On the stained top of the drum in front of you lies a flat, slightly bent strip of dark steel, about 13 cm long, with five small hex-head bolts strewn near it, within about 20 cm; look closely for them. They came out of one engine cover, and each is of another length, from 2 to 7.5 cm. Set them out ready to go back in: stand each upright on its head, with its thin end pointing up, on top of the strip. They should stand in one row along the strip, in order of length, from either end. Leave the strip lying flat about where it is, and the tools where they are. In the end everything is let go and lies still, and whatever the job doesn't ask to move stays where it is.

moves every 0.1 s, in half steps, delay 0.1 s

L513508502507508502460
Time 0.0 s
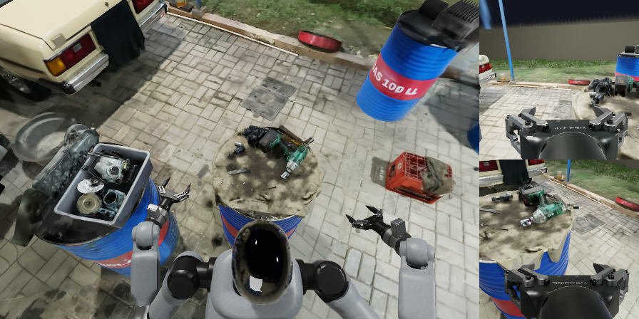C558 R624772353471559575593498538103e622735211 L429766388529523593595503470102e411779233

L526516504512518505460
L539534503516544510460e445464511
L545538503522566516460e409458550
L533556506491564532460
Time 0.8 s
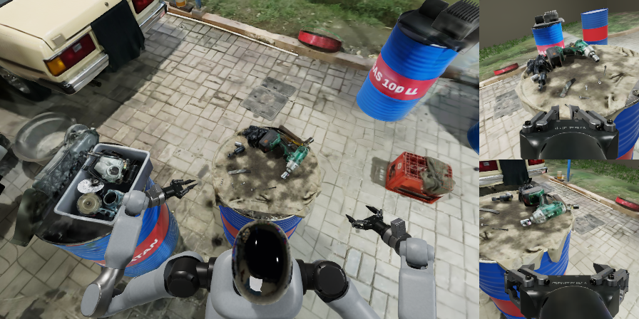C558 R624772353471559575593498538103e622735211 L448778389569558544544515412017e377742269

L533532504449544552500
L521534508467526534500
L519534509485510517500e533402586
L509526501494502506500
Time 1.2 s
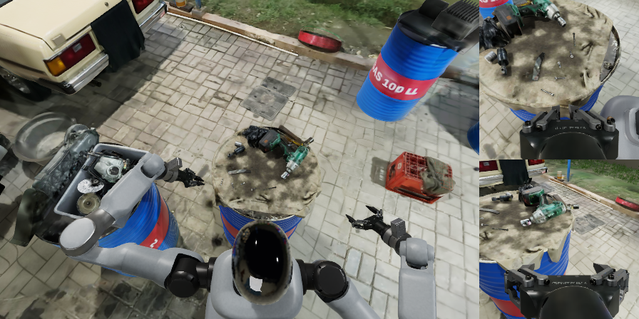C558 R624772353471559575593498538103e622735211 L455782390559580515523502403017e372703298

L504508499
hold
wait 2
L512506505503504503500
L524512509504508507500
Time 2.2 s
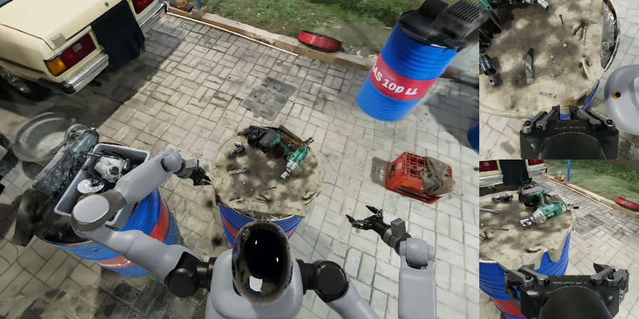C558 R624772353471559575593498538103e622735211 L463790394539591512490517402017e386687317

L551528509528564548500
L553528508528562548500
L553528508528562550500
L551528509528564550500
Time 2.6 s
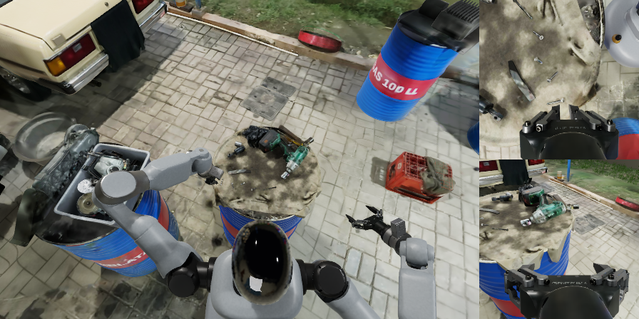C558 R624772353471559575593498538103e622735211 L473795398511597521441524423017e406673333

L551528509526564549500
L551530509526562549500
L551534509527558546500
L546538506524554543500
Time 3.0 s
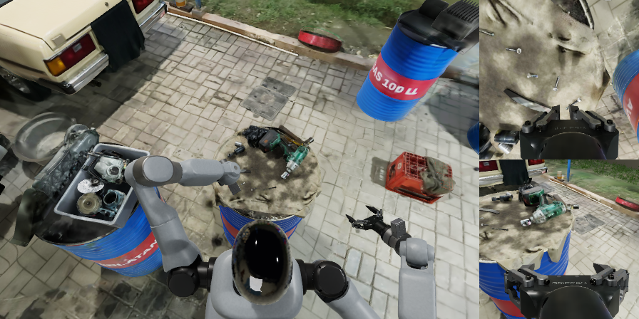C558 R624772353471559575593498538103e622735211 L482800402493592538411511456017e429667343

L527540500512532526500e561530540
L512538498503512510500e504544534
L501522497
L504504501
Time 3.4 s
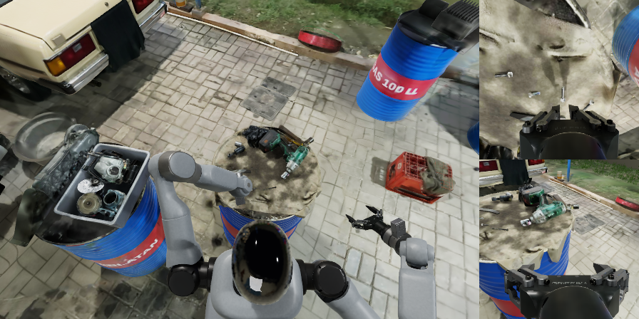C558 R624772353471559575593498538103e622735211 L487807402487587547403499475017e442670350

L501498504
L501498504
hold
hold
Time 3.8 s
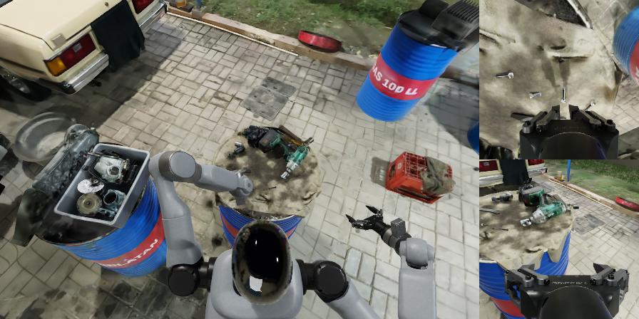C558 R624772353471559575593498538103e622735211 L487807402487587547403499475017e442671351

hold
L501510496
L502520493500502500500
L501526491e486528515
L498524492e478532515
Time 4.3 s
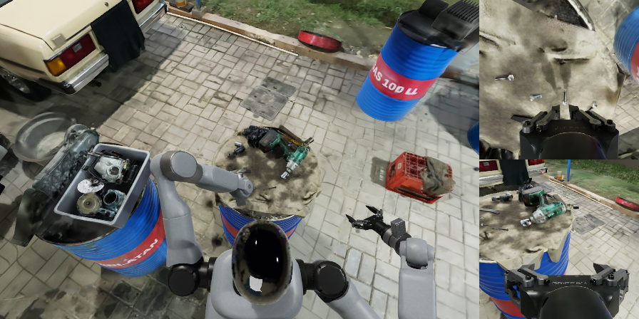C558 R624772353471559575593498538103e622735211 L487810402487587548403499476017e442673352

L500520492
L501512496
L500506500
Le489510504
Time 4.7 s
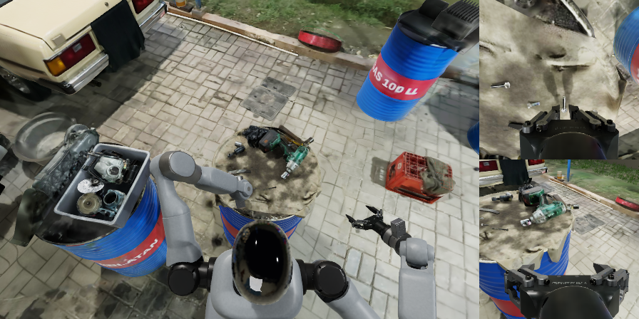C558 R624772353471559575593498538103e622735211 L487813401487587548403499476017e440677354

Le488508502
hold
hold
hold
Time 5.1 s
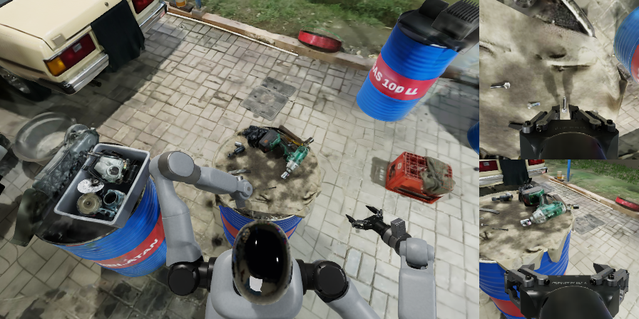C558 R624772353471559575593498538103e622735211 L487813401487587548403499476017e439679354

hold
L499504498
L500506500
L500506500500502500483
L499506498500502500483e481518506
L499504496500500500491e477520505
L500504494
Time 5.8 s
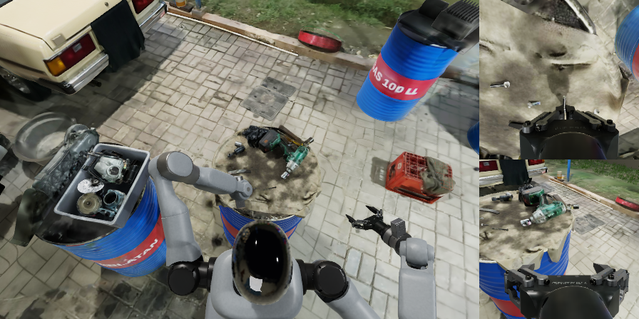C558 R624772353471559575593498538103e622735211 L487813402488586549403500476004e438680355

L500486494
L501468496497500499500
L502462512488480474496e414506475
L503468524478460450496e368536468
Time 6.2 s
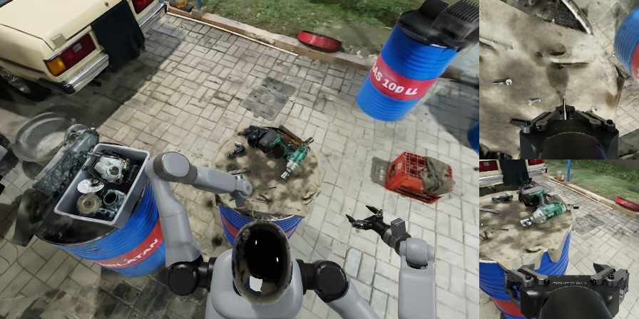C558 R624772353471559575593498538103e622735211 L488810401490588545404502474004e432680353

L499478536476446438496
L502486533476446436496
L499492530473446435496
L498492532473446435496
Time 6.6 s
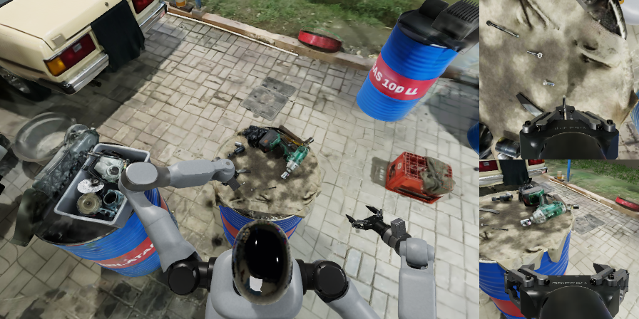C558 R624772353471559575593498538103e622735211 L489806405517594529427532439004e407691345

L496492533472444438496
L495492531472444438496
L495492531474446437496
L491494530472446438496
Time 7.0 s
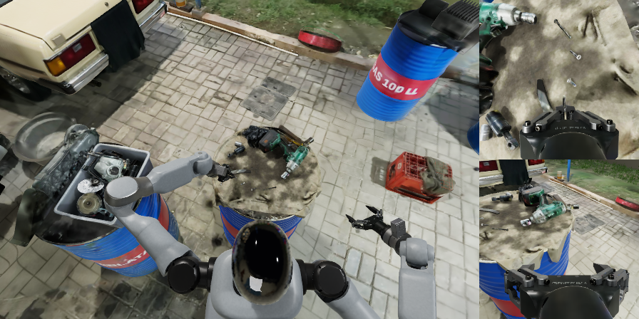C558 R624772353471559575593498538103e622735211 L490804411554581523482538409004e390707335

L491496530472446438496
L491496530472446438496
L492500528473450439496
L497502530474452443496
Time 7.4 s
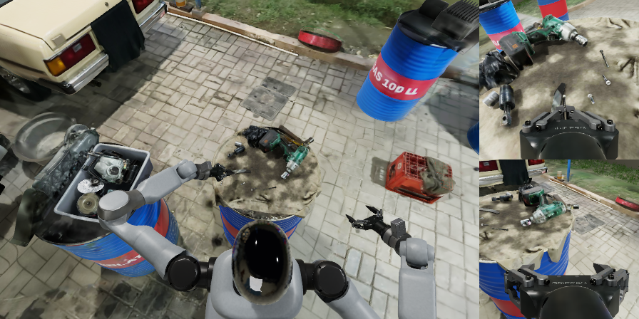C558 R624772353471559575593498538103e622735211 L491802416574559532527518405004e384717328

L503514524482468464496e505510509
L511522515493486483496e517492528
L509512510
L499506503
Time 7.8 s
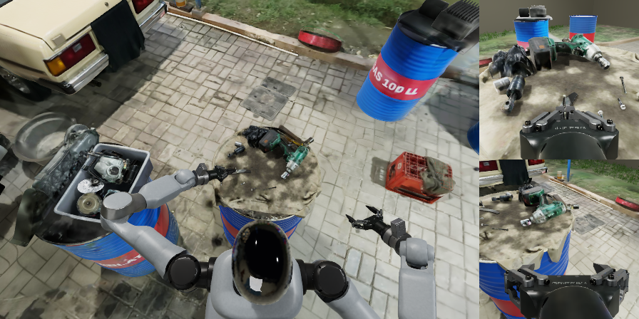C558 R624772353471559575593498538103e622735211 L492804420579545542547500412004e384720329

L496500501
hold
hold
L506506505500500500505
L513512508
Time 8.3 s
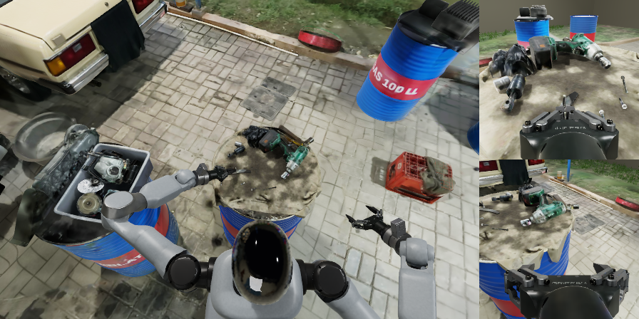C558 R624772353471559575593498538103e622735211 L492805421579545542547500412004e385720330

L515514508
L510512505e519482526
L503508503e517476522
L499508503
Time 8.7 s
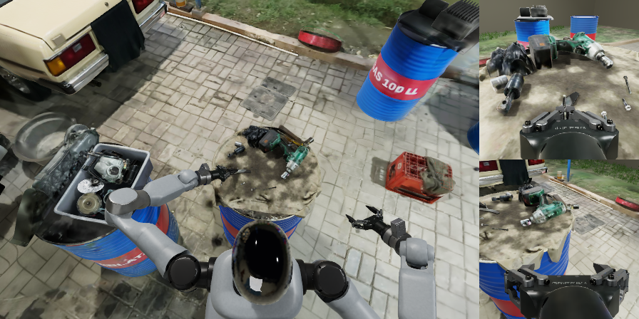C558 R624772353471559575593498538103e622735211 L495807422579545542547500412005e387720333

L497504503500500500514
L500502500500500500512
L501502497500500500509e506488506
L501502497e506488506
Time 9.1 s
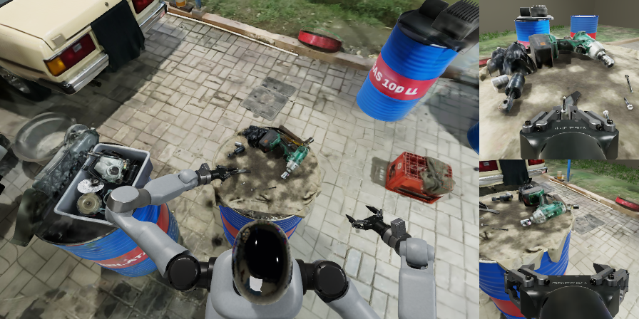C558 R624772353471559575593498538103e622735211 L494808423579545543548500412015e388718335

hold
hold
L501502496
L501502496
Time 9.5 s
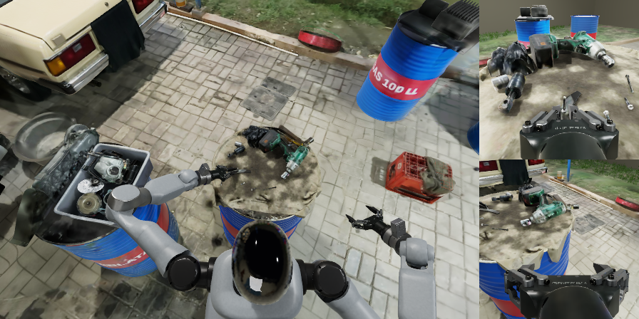C558 R624772353471559575593498538103e622735211 L495808423579545543548500412015e389717335

hold
hold
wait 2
L489492493
L477486486
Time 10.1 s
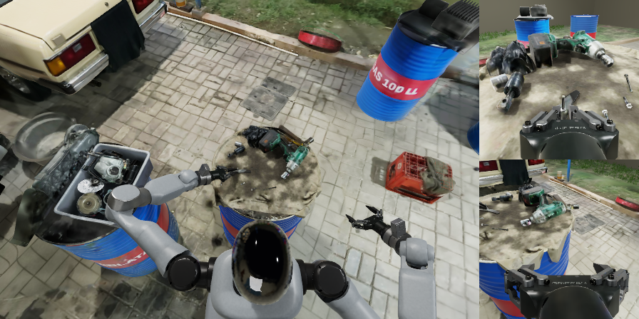C558 R624772353471559575593498538103e622735211 L495808422579545543548500412015e388716335

L486482456492504515500
L506480425484506530500
L537470411482510535500
L547482403480510536500
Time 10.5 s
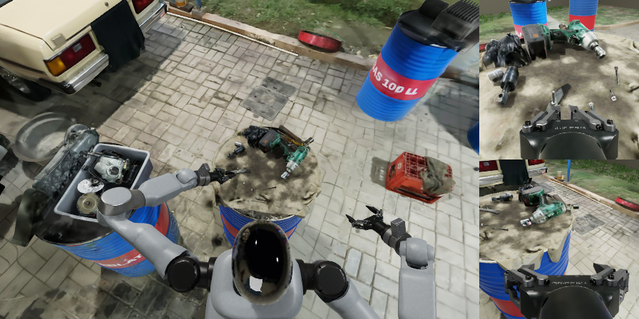C558 R624772353471559575593498538103e622735211 L492805413572559537546500411015e385710330

L537502438490508520500
L520520471498504507500
L500524492
L502510493
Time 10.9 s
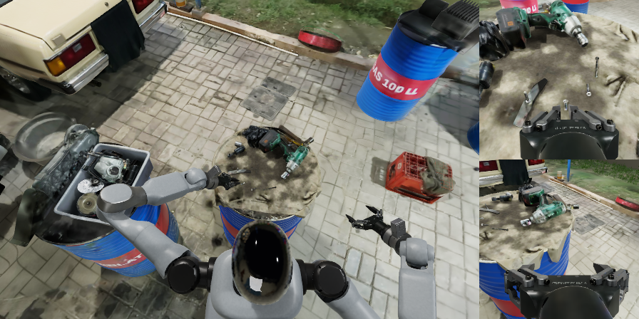C558 R624772353471559575593498538103e622735211 L497806403564570531543500410015e387705331

hold
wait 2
L512514505498498501500
L524526509498496501500
L519526509
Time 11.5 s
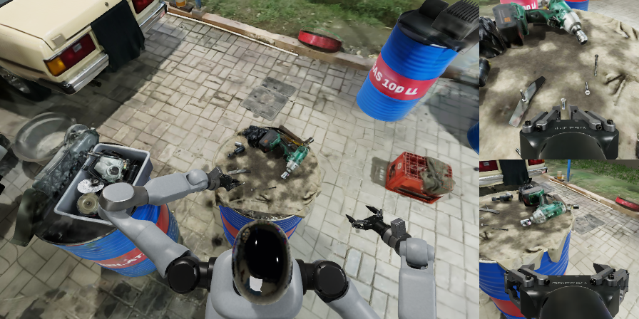C558 R624772353471559575593498538103e622735211 L499808402564571531544500410015e389706333

L511522507500496500500
L502516508
L503510503
L497504505
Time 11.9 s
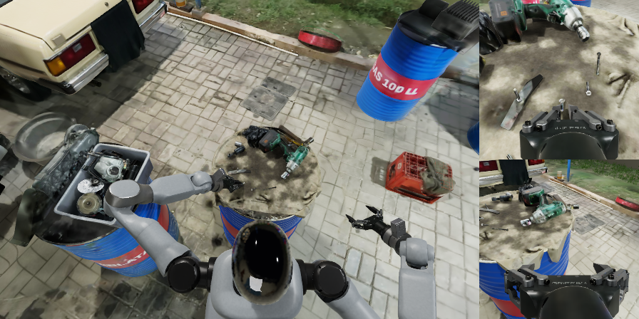C558 R624772353471559575593498538103e622735211 L502812403563571532545499411015e391707337

L497502505
L497502503
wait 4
L499504503
L498506501
L498506501500500500484
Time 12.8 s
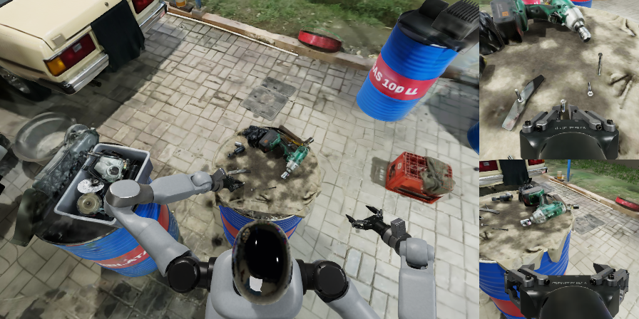C558 R624772353471559575593498538103e622735211 L502812404564570532546500411015e391708337

L497506499500500500484
L497504499500500500491
L497502499
L498484501501502502500
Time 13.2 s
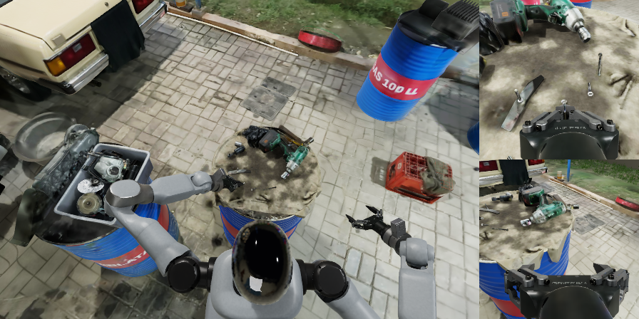C558 R624772353471559575593498538103e622735211 L502813404564570532545500411005e391707337

L499466503504504505500
L503460510527528519496
L511466513548552531496
L512478513554564538496
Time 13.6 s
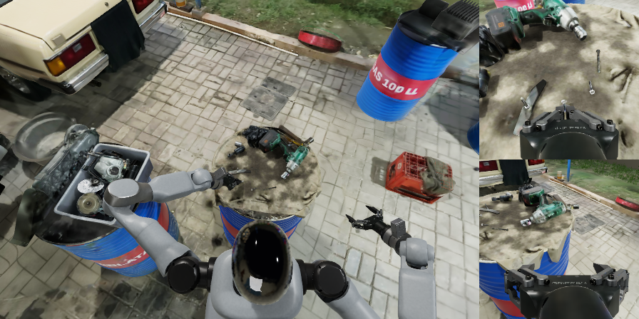C558 R624772353471559575593498538103e622735211 L501809405560573533532516407005e393703337

L512484513554566539496
L511488513554566539496
L512488511553566542496
L509490510553566542496
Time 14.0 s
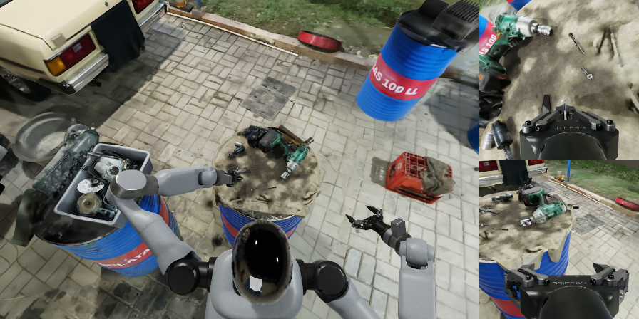C558 R624772353471559575593498538103e622735211 L501807409554576536478554419005e400693341

L511488509555566541496e542456514
L507492508553566542496
L511492507553566542496
L510490512554564544496
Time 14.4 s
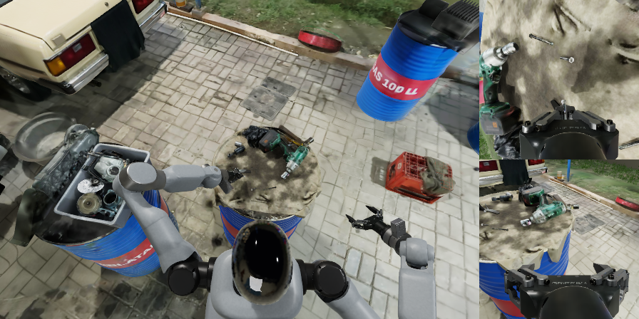C558 R624772353471559575593498538103e622735211 L502805413548576544425561476005e412683345

L507494508554564544496
L509492508556564543496
L505496509555562541496
L509498510554560539496e567478514
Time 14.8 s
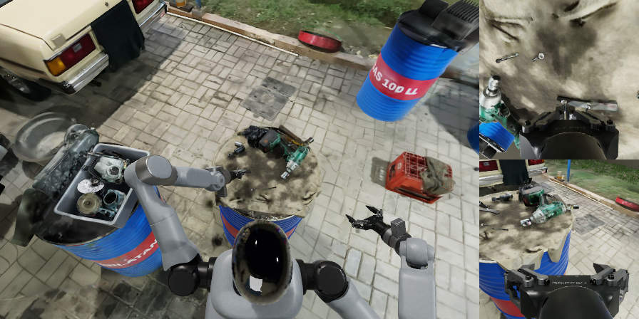C558 R624772353471559575593498538103e622735211 L503804416546572552411537529005e424676348

L506502513552558540496
L511512513536538527496
L512520517519520515496e509526520
L504514513508508506496e485524511
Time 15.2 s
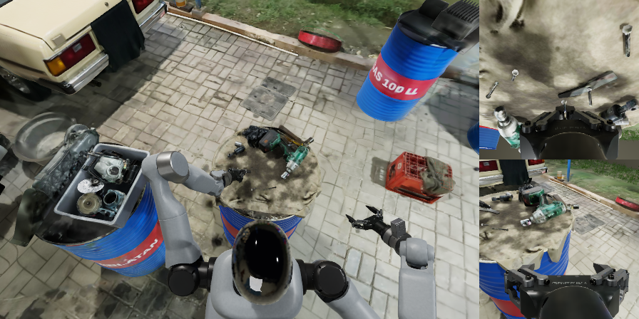C558 R624772353471559575593498538103e622735211 L506806420550565557424500565005e436674351

L502502508
L504496501
L504498499
hold
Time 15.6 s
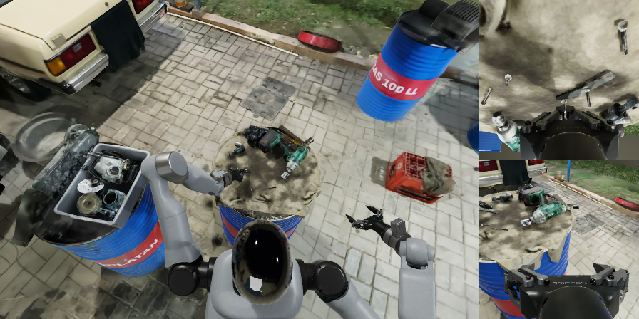C558 R624772353471559575593498538103e622735211 L506806421550564558425500566004e435676352

hold
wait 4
L506504506501500502505
L512510513
L513512515e482526510
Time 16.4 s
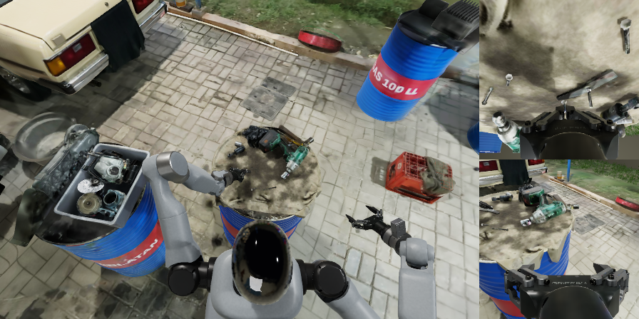C558 R624772353471559575593498538103e622735211 L508807421550565557425499566005e435677353

L506512513e471530507
L501508510
L502506506
L497502505500500500514
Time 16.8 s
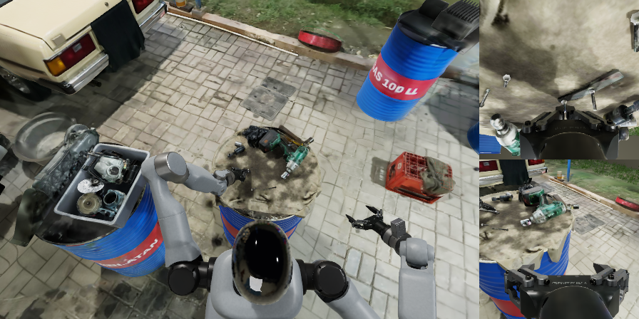C558 R624772353471559575593498538103e622735211 L509809422550565557425499566005e432681354

L499500503500500500512e479512500
L499500503500500500509e480510498
hold
hold
